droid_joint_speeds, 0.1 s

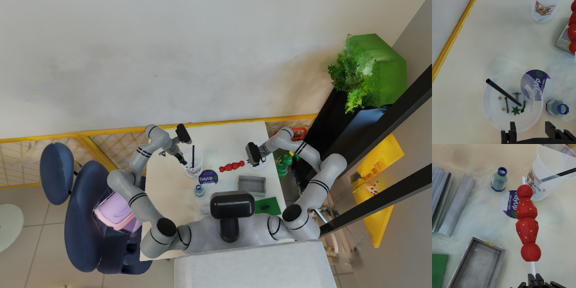R joints 54 64 -120 -87 -86 -75 118, 388 -160 192, 16 32 -93, 95 19 23, 5. L joints -62 -70 103 77 98 100 -153, 412 186 248, 17 -18 -97, -93 -37 -9, 51. Camera -148 41 1277, 52 -3 -85, -9 -100 -2

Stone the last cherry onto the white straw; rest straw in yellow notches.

[-0.11, -0.02, -0.02, 0.56, 0.45, -0.51, -0.23, 1.00, 0.00, 0.00, 0.00, 0.00, 0.00, 0.00, 0.00, 0.19]
